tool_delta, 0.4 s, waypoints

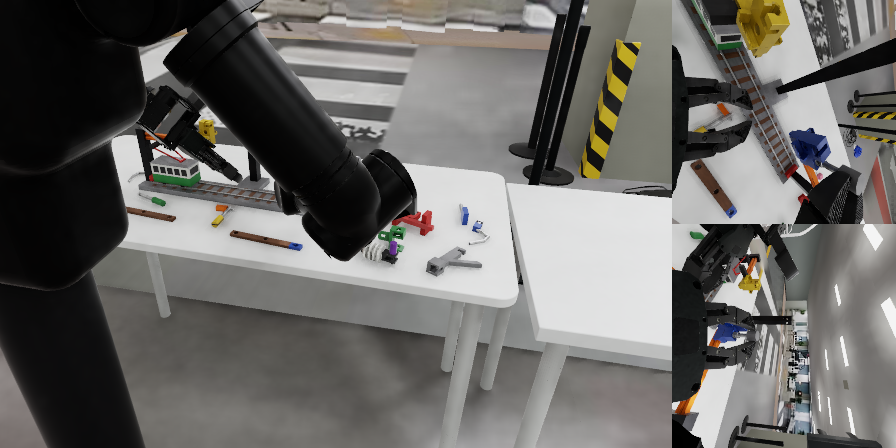R -129 340 1049, -22 -4 97, 98 -1 22, 21. L -243 478 1045, 47 77 43, 68 0 -73, 21. Camera 559, 0 50 86, 100 -1 0

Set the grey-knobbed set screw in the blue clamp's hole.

R500500500500500500513 L508501497498505502479
